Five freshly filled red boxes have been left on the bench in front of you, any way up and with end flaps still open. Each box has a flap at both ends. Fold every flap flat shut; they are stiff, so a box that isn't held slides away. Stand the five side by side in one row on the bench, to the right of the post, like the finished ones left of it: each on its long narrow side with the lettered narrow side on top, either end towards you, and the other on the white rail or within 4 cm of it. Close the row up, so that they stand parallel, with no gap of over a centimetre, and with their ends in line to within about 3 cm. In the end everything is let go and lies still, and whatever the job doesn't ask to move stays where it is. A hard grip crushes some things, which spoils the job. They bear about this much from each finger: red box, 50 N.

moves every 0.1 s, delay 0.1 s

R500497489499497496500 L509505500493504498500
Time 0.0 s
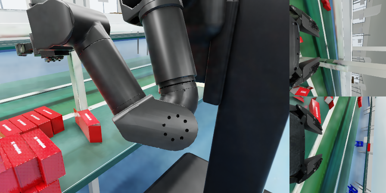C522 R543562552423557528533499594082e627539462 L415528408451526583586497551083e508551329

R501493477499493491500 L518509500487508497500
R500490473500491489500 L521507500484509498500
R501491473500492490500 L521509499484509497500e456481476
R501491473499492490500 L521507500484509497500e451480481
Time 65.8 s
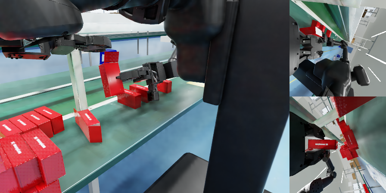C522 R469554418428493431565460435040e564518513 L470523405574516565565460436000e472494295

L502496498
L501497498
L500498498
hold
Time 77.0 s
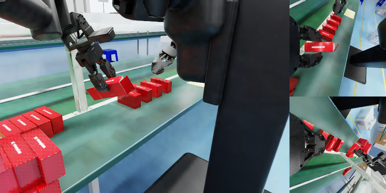C522 R513566488441556442419457541000e621488510 L469562421543586527478539411040e439484322

R504502502491509501500 L515492523502485488490
R503501502491510502500 L515492523502486488490
R504501501490510502500 L515492523503486487490
R505502501490510501500 L515492524503486487490
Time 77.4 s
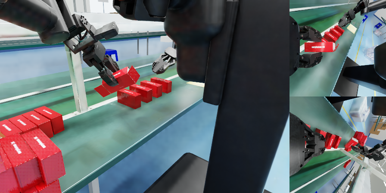C522 R513565489431546444427461557000e623489508 L474558432550576541506544411040e439484323

R504502501491510501500 L515493523502486487490
R504501501491509502500 L515493524502486487490
R504501500490509502500 L515492524502486488490
R504502501490510501500 L515492524502486488490
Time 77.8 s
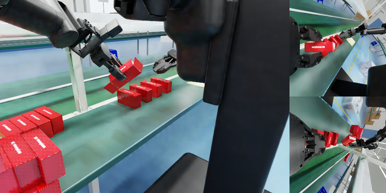C522 R514565489422536448438467571000e626490506 L479555443552565556533545417040e438485325

R504502500491509501500 L515492525503486487490
R504501500491509502500 L514493525502486487490
R504501500490510502500 L514493525502486487490
R504502500490509501500 L514492526503486488490
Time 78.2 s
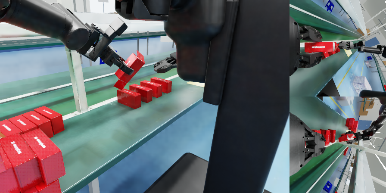C522 R515564490414527456450476583000e626491505 L483552454548553570559540429040e435486330

R504502500490509501500 L514493526502487488490
R504502500491509502500 L514493526502487487490
R504503499491509501500 L513493526503486487490
R504502500490509501500 L514494526503486487490
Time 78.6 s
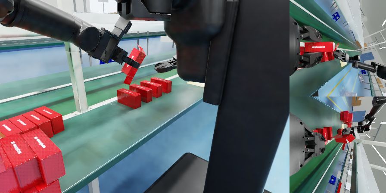C522 R515563491408518465462486592000e625491506 L486549465540541582579530447040e432488339

R504501499490509502500 L515493527503487487490
R504502499491509501500 L514492527503487487490
R505503499490509501500 L512493527502486487490
R504501499490509502500 L512493528502486487490
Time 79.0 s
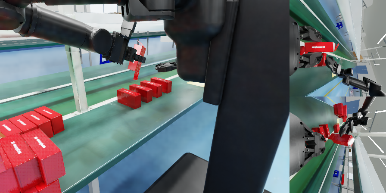C522 R516562492403511476476498597000e622492508 L490546476527531591593517467040e430494351

R505503499490508501500 L513493528503487487490
R505503500491508501500 L512493526503488488490
R504503499493507501500 L510495521503490489490
R502502498494505500500 L508495518502492491490
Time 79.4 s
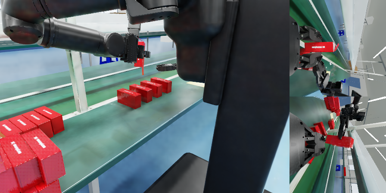C522 R517562492401505488488510599000e617495511 L493543487513524596599501487040e430502364

R501502499497503500500 L505498510501495495490
R501500500497503501500 L505496509501496496490
R501500500497502501500 L503497509501495496490
R502501500497502500500 L505496509502496496490
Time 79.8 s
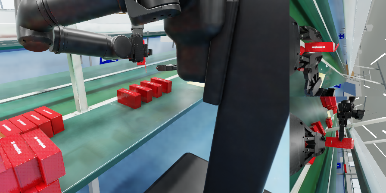C522 R517562492400503492493515599000e615496512 L495543492506522597600494495040e432507371

R501501501498503500500 L504498508501497496490
R501501500498502500500 L503498507501497497490
R500500498498501500500 L502497506501497497490
R501500499498502500500 L503497506501498497490
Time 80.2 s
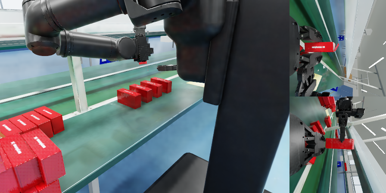C522 R518562492400503496496518598000e614497512 L496542494502521598599489501040e434510375

R501501499498502501500 L502497507501498497490
L502498505501498498490
Re504501498 L501498502
Re505499497 L501498501
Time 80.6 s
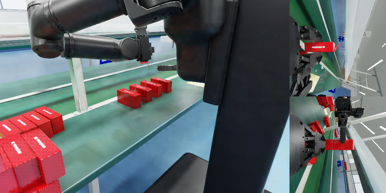C522 R518562492400502497498520598000e613499513 L497542496499520598599487503040e435512377

L500498501
L500498501
L500498501
hold
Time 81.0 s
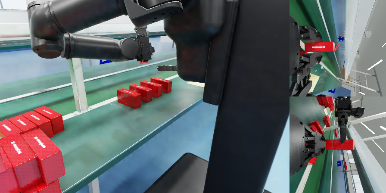C522 R518562492400502498498520598000e614499512 L497541496499520598599486503040e435512377

hold
hold
hold
hold
